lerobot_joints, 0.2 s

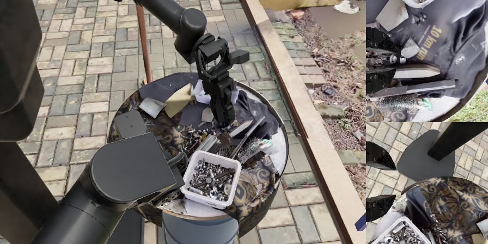R joints -62 -77 75 -142 -11 35 69, 267 -178 180, -15 31 -94, 91 42 -1, 45. L joints -60 45 -81 -86 153 10 53, 504 140 48, 21 -28 -94, 55 -76 35, 27. Camera 327 -510 824, 4 64 -77, 100 -6 0
{"right_j1.pos": -61.9, "right_j2.pos": -77.0, "right_j3.pos": 74.6, "right_j4.pos": -142.2, "right_j5.pos": -11.0, "right_j6.pos": 35.1, "right_j7.pos": 69.1, "right_grip.pos": 43, "left_j1.pos": -60.5, "left_j2.pos": 44.9, "left_j3.pos": -80.8, "left_j4.pos": -86.3, "left_j5.pos": 153.0, "left_j6.pos": 10.2, "left_j7.pos": 52.8, "left_grip.pos": 26}

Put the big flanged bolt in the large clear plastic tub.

{"right_j1.pos": -61.9, "right_j2.pos": -77.0, "right_j3.pos": 74.6, "right_j4.pos": -142.2, "right_j5.pos": -11.0, "right_j6.pos": 35.1, "right_j7.pos": 69.1, "right_grip.pos": 43, "left_j1.pos": -60.3, "left_j2.pos": 44.6, "left_j3.pos": -81.0, "left_j4.pos": -85.4, "left_j5.pos": 152.8, "left_j6.pos": 10.6, "left_j7.pos": 52.4, "left_grip.pos": 27}
